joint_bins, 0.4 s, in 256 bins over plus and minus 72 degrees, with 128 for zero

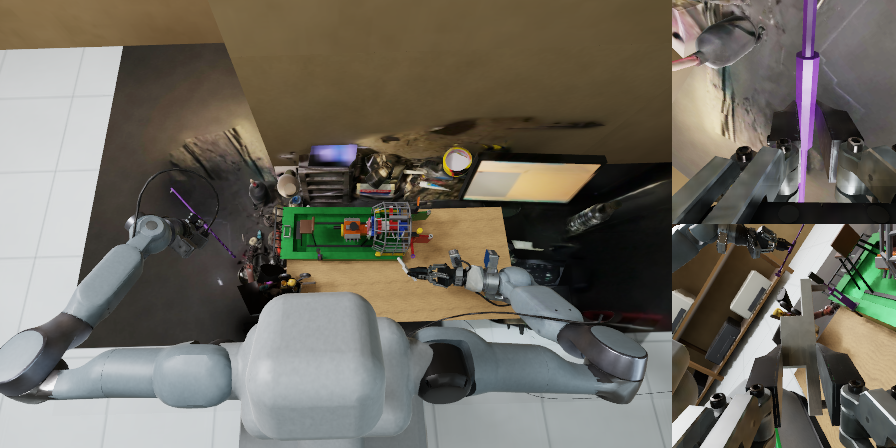R joints -93 8 7 91 86 2 -75, 235 -248 365, 16 98 -15, 59 -22 -78, 22. L joints -40 0 97 -108 28 -14 42, 424 419 316, 38 -9 -92, -66 68 -33, 12. Camera 60 -28 1460, 29 0 -96, -3 -100 -1

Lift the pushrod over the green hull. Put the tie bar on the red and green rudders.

117 124 127 121 165 113 122 19 123 118 123 123 132 115 117 0
